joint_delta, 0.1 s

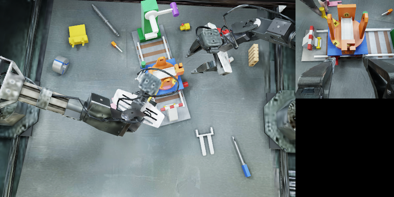R joints -44 -4 40 67 47 -107, 141 -114 124, -23 73 -65, 95 31 1, 45. L joints -11 17 11 43 57 -97, 30 13 84, 52 -28 -81, 47 89 -1, 13. Camera -184 7 948, 25 1 -97, 5 -100 1

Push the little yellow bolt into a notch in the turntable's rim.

R512514496515487491501 L501503500500498500487
